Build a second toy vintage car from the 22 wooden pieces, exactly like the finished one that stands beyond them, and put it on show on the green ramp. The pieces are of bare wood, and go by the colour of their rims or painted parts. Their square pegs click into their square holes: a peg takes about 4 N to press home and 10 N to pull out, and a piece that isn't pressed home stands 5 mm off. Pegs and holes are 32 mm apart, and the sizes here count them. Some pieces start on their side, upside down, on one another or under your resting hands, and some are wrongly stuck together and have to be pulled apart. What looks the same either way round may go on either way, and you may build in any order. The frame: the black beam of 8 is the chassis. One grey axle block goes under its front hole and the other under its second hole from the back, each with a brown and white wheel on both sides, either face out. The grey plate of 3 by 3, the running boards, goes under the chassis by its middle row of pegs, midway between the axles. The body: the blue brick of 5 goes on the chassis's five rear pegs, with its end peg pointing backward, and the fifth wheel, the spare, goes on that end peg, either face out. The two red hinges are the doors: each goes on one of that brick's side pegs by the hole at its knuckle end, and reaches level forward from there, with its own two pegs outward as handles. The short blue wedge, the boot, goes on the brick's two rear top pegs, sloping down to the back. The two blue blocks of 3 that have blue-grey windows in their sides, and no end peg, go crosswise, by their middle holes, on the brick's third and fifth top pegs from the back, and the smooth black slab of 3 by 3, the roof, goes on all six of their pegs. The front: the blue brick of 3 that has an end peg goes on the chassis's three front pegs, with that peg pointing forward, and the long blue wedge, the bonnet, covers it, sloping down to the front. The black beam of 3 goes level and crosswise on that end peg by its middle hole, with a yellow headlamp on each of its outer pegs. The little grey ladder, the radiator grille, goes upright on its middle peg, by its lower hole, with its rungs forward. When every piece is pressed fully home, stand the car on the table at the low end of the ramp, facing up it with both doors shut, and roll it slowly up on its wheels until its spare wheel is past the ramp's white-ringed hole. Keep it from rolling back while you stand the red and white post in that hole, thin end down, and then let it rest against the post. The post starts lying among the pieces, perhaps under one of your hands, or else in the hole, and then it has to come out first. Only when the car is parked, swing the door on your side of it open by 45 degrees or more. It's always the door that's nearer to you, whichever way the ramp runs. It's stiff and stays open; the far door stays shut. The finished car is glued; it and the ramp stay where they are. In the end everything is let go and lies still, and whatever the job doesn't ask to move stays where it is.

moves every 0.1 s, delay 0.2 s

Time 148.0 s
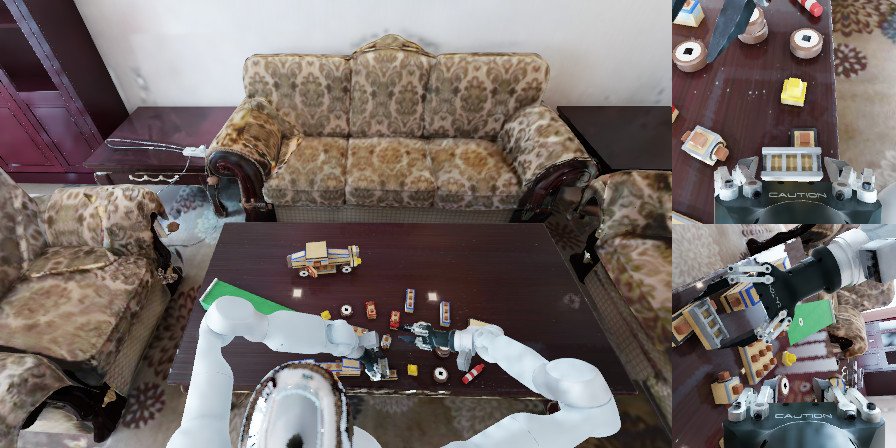C545 R545778391415538536474410534040e616681304 L536810373553585502502501400074e421696358

R503504497494503496509 L494491500
R505507494488506493509 L488482500
R506507489481509490507e502475492 L487478500
R508510486475511487500e500471494 L490479497
R507509485475513485500 L496487497
R507510485476515485500 L501495498
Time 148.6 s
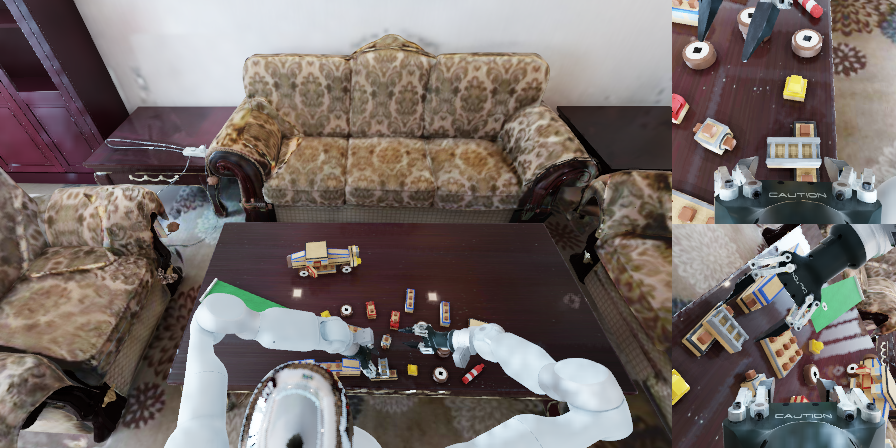C545 R549783388426557534469425558048e616675302 L531805373552585503503501400074e417693358

R504508485480513487500 L502499498
R504506488485511489500 L501499499e504493502
R504507489486511489500 L501499499e505492502
R505509489486512488500 L501499500
